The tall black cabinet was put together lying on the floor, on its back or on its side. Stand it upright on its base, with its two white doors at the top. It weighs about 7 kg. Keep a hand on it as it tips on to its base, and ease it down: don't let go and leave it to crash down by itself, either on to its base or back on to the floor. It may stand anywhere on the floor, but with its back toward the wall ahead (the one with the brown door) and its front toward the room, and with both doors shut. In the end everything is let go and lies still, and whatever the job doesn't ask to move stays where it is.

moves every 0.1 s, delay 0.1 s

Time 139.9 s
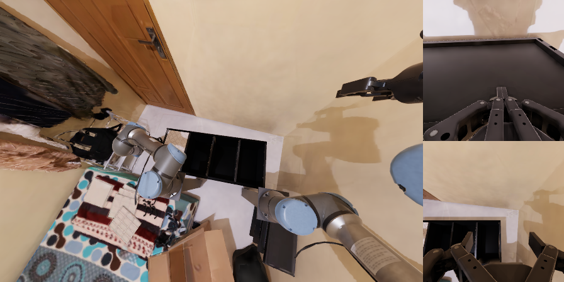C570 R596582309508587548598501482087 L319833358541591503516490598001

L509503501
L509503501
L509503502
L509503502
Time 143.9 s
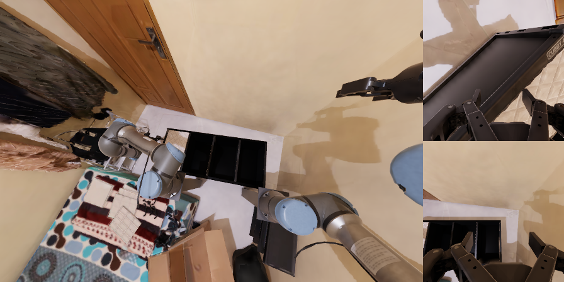C570 R596582309508587548598501482087 L319819360538590522568457559067

L511502498513516504520
L514504498513516504511
L515508497510513502510
L516510497507509501500
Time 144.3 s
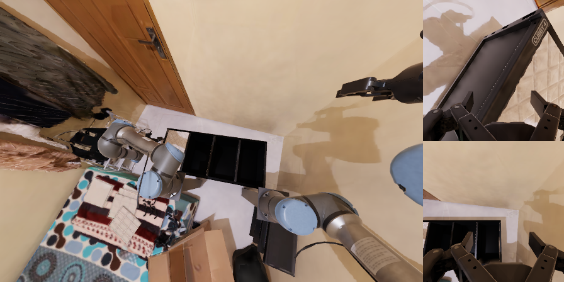C570 R596582309508587548598501482087 L322819360538588529580453537088

L516511497504505501500
L515510498504504501500
L513507498502503500500
L511504498
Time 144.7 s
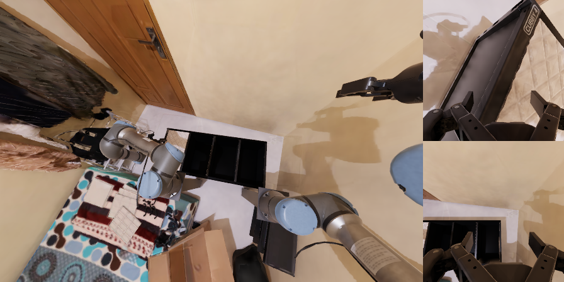C570 R596582309508587548598501482087 L327822359540586532583452527088

L510502498
L510501498
L509501503
L508500507
